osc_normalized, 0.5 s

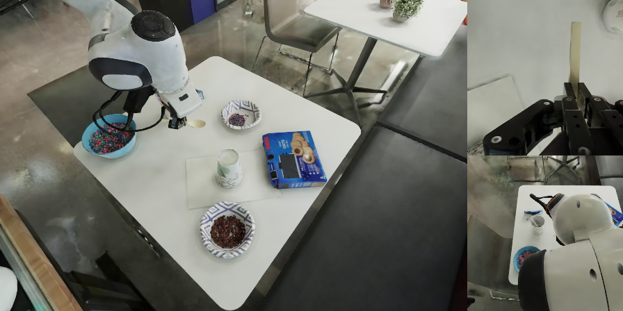R 587 36 129, 15 22 -96, 83 49 25, 10. Camera 313 -405 650, 43 37 -82, 64 -77 -1

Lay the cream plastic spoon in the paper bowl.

[0.381, -0.074, -0.016, 0.067, 0.027, -0.235, 1.00]
